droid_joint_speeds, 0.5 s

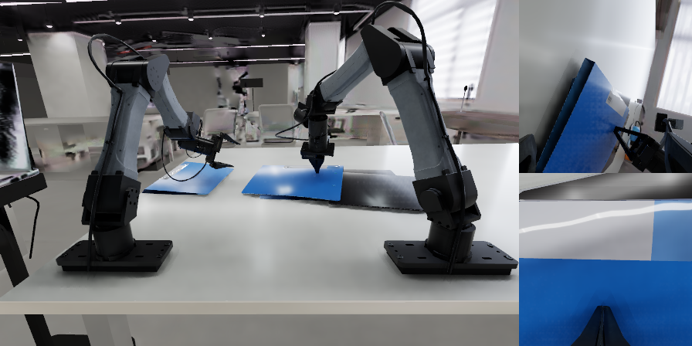R joints 26 118 87 -44 13 40, 420 -149 59, 33 -9 -94, -28 -96 -1, 1. L joints -3 123 74 7 56 -59, 490 148 98, 38 -85 -37, 23 -30 93, 83. Camera -408 8 307, 95 5 -30, 4 -100 -3

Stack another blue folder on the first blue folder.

[0.00, 0.00, 0.00, 0.00, 0.00, 0.00, 1.00, -0.08, 0.46, 0.59, -0.44, 0.21, 0.40, 0.15]
